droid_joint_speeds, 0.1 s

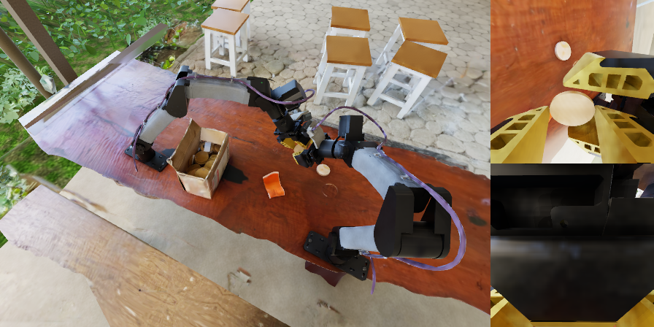R joints 27 73 44 -20 -40 -44, 237 -159 155, 16 80 -57, 99 -11 11, 71. L joints -61 134 127 -45 18 -59, 239 -150 157, 1 -66 -75, -17 -74 65, 50. Camera -294 -230 781, 49 27 -83, 49 -87 0

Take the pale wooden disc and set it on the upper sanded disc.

[0.03, 0.01, -0.03, 0.03, 0.02, 0.01, 0.25, 0.01, -0.03, -0.04, 0.04, 0.04, -0.02, 0.50]
